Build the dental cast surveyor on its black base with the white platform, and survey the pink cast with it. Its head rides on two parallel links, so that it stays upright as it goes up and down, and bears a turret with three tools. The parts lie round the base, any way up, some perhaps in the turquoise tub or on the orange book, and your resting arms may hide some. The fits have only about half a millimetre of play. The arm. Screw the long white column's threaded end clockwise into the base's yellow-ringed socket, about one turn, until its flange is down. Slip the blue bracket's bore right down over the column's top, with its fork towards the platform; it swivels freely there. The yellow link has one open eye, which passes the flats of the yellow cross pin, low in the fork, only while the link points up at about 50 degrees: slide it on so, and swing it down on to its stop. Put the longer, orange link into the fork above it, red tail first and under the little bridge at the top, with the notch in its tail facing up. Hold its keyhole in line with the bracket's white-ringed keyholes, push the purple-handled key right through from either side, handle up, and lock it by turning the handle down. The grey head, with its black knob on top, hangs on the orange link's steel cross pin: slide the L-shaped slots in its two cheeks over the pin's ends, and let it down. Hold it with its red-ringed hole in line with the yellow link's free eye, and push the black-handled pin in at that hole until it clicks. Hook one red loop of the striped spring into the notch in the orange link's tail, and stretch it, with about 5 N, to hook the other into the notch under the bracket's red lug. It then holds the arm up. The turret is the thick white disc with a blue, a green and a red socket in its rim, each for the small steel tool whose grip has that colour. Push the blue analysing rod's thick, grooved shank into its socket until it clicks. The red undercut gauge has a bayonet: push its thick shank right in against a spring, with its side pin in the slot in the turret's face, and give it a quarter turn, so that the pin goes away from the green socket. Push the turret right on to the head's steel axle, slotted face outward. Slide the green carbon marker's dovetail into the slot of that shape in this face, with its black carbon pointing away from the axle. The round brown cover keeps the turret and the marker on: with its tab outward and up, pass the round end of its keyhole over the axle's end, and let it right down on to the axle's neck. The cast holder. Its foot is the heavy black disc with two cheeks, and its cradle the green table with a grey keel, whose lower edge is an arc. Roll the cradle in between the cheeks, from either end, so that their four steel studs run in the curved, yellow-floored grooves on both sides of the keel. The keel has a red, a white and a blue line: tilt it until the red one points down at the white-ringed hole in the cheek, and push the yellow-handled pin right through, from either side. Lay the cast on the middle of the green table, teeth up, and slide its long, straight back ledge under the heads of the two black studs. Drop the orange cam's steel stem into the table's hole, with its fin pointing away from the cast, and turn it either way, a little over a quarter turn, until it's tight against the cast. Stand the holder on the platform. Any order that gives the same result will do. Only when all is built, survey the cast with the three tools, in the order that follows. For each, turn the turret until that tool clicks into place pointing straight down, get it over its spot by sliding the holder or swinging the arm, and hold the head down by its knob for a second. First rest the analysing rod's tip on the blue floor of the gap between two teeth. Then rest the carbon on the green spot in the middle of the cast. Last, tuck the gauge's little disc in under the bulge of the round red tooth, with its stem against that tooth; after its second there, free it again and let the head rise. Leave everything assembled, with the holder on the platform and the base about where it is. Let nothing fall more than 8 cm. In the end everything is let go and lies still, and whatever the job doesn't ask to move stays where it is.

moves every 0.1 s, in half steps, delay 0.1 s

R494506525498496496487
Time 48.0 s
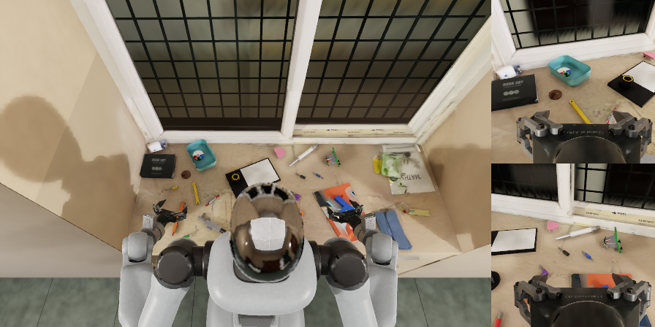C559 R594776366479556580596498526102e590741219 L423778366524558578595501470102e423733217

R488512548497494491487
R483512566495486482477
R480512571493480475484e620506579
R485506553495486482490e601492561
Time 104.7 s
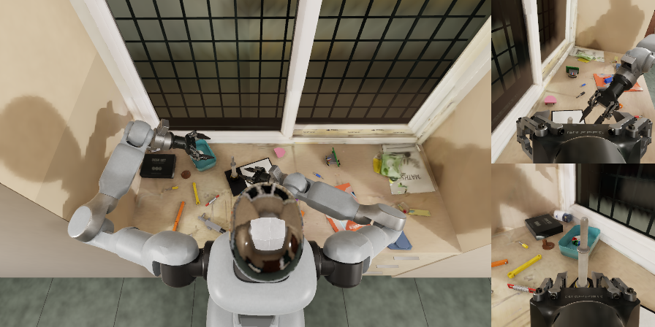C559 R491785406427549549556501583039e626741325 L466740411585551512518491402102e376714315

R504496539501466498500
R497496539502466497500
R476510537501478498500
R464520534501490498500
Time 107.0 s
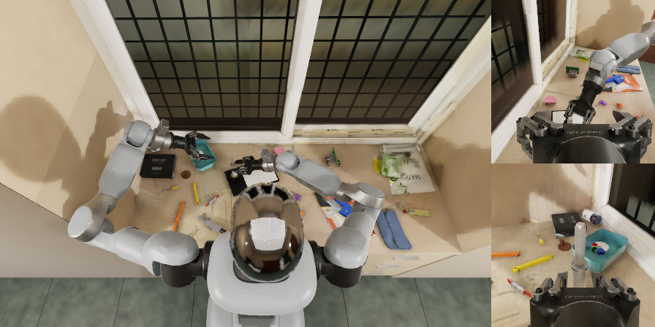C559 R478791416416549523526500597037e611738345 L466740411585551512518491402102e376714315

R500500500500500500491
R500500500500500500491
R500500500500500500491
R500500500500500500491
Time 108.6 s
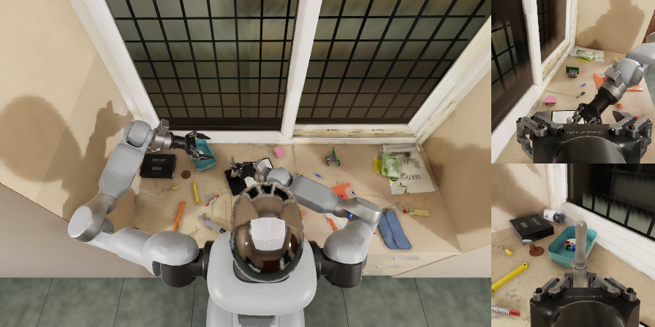C559 R479791418433550555563500578020e609750334 L466740411585551512518491402102e376714315

R502498501499536502500
R502498501499538502500
R503498502500538500500e455534488
R502498501500536500500e450528494
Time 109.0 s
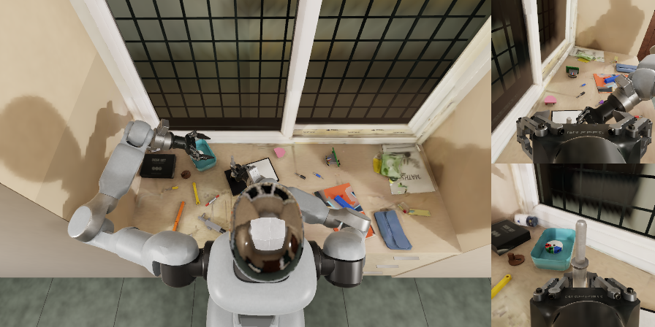C559 R479791420447550569579500561021e602759328 L466740411585551512518491402102e376714315

R502498501502536501500
R503498502502538501500
R503500502500538500500
R503500502499536502500e431518501
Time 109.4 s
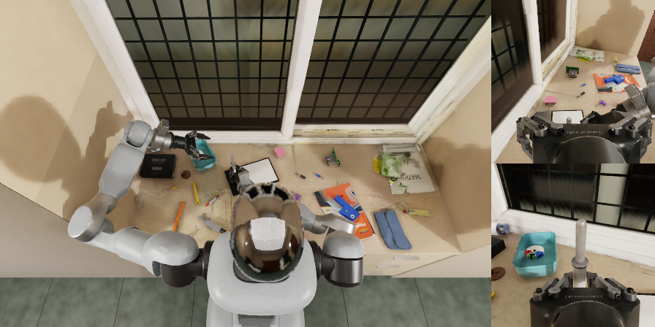C559 R480791420468549581593500537021e590766325 L466740411585551512518491402102e376714315

R502500501499522502500e463504511
hold
hold
hold
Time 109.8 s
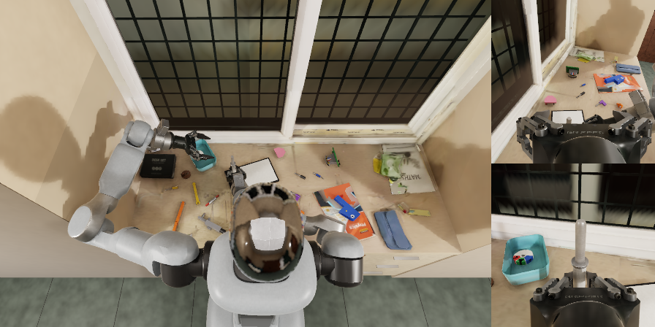C559 R480791421481549585598500522021e582768325 L466740411585551512518491402102e376714315

hold
R500500503500500500516
R500500503500500500516
R499498502500500500513
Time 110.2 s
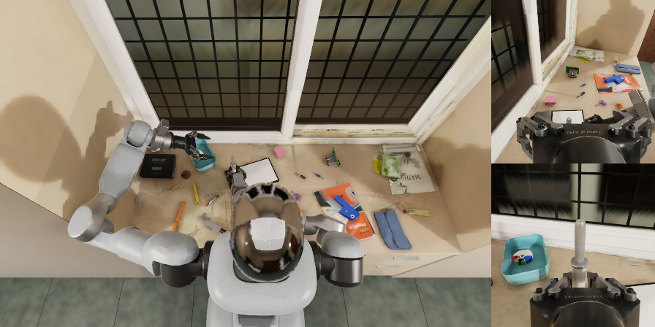C559 R481792421481550585598500521028e582768326 L466740411585551512518491402102e376714315

hold
hold
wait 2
R497500498500484500500
R495500497500468500500
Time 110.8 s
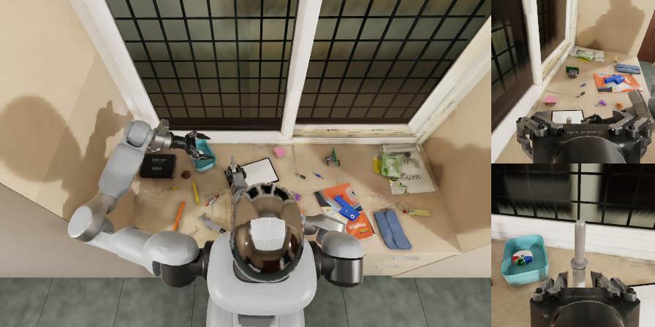C559 R480791421479550584597500524036e583767326 L466740411585551512518491402102e376714315

R509500501501464498500
R507498500501464498500e585448532
R504498501501464498500e578442535
R506496502503464500500
